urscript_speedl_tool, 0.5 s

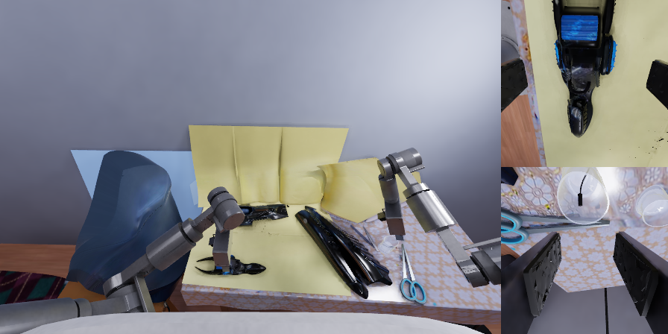R 552 723 456, 44 88 -17, 37 0 93, 40. L -89 752 385, 0 100 0, 3 0 100, 94. Base. Camera 841, -1 65 76, 100 1 0

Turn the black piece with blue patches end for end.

halt
